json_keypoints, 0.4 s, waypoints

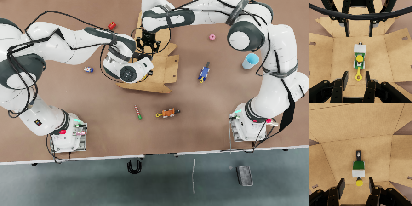R 387 34 117, -33 10 -94, -29 -96 0, 55. L 280 66 116, 49 -13 -86, -28 -96 -1, 41. Camera -255 16 1139, 31 0 -95, -6 -100 -1
{"right": {"points": [426.7, 21.4, 229.6, 397.4, 69.9, 117.3, 375.8, -2.3, 117.1]}, "left": {"points": [220.6, 82.4, 218.8, 271.1, 37.2, 115.3, 288.2, 95.3, 116.0]}}

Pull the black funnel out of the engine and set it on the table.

{"right": {"points": [425.2, 20.5, 230.4, 395.9, 68.4, 117.8, 374.6, -4.6, 117.9]}, "left": {"points": [219.9, 80.8, 218.0, 277.1, 32.1, 119.8, 294.7, 89.9, 119.9]}}
